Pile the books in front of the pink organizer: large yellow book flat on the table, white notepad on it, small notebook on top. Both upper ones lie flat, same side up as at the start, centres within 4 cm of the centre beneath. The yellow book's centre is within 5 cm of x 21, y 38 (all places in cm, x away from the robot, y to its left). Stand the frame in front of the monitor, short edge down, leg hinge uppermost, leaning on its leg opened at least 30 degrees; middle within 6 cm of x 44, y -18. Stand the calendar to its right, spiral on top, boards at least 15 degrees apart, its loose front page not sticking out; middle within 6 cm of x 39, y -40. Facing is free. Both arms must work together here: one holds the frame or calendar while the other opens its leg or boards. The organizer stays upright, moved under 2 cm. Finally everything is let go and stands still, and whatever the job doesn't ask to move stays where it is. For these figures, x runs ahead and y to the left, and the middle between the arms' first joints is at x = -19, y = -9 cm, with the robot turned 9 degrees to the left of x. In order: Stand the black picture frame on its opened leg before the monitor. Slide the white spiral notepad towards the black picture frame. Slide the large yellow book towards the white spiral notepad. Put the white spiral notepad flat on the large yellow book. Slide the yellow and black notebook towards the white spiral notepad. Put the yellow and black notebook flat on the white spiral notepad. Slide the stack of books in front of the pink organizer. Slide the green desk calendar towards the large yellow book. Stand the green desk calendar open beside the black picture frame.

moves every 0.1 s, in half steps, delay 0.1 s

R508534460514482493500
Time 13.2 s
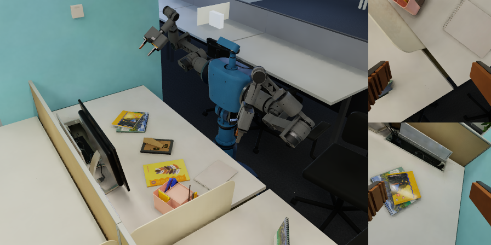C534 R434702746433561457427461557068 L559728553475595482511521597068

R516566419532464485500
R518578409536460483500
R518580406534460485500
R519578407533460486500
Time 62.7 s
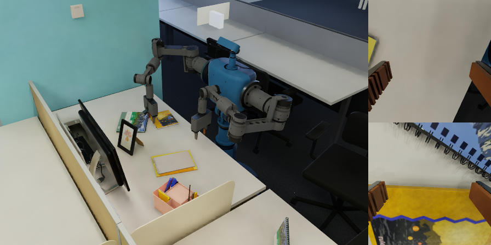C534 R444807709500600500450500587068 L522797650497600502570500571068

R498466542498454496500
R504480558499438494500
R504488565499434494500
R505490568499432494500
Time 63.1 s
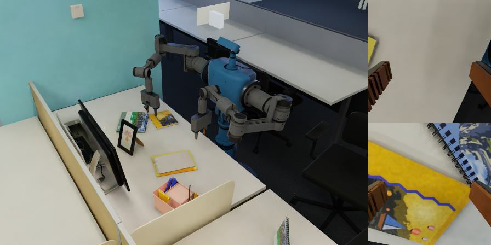C534 R444800719504600500419503559068 L522797650497600502570500571068

R506488569498432496500
R506488569498432496500
R508490570498432499500
R510490572496434502500
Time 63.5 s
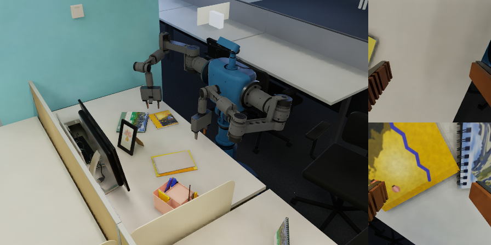C534 R446798734506600501400506507068 L522797650497600502570500571068

R512490571496434507500
R514492572494434513500
R506494541497466508500
R499498512
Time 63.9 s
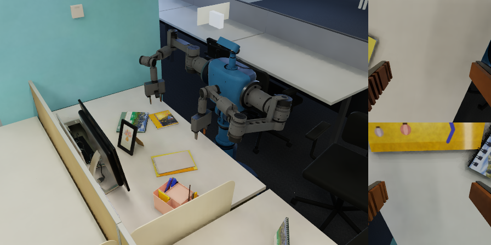C534 R449796748501600500409501459068 L522797650497600502570500571068

hold
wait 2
R500534493
R501566488
R503568492
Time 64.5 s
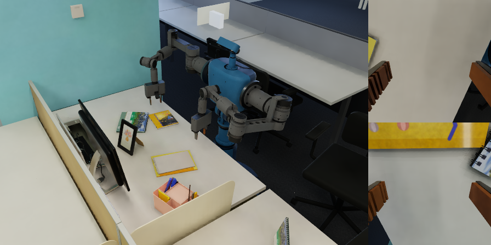C534 R448800748500600500409500459068 L522797650497600502570500571068

R504562493
R503546495
R503532499
R501520498
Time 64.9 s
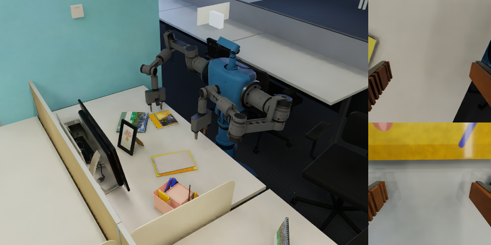C534 R449812746500600500409500459068 L522797650497600502570500571068

R501512498
R507506486500498500500
R512502475
R519500465500496500500
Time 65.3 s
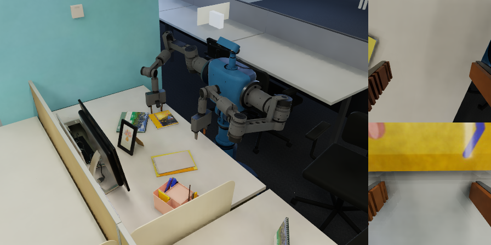C534 R449814745500600500409500459068 L522797650497600502570500571068

R525500459
R531500451500494500500
R535500444500492500500
R536500442500494500500
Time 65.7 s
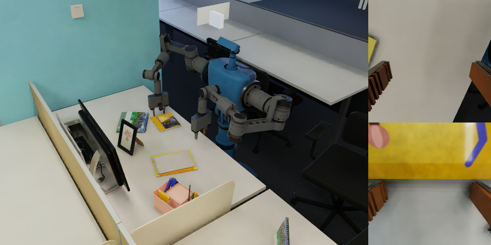C534 R455815735500600500410500456068 L522797650497600502570500571068

R538500444500494500500
R539500442500492500500
R540500440500492500500
R541498443500494500500
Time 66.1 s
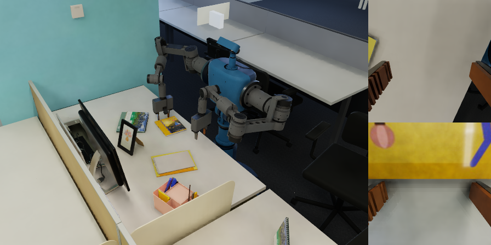C534 R464815722500600500412500452068 L522797650497600502570500571068

R541498443500492500500
R541500443499492502500
R544500442498494499500
R545500444498492499500
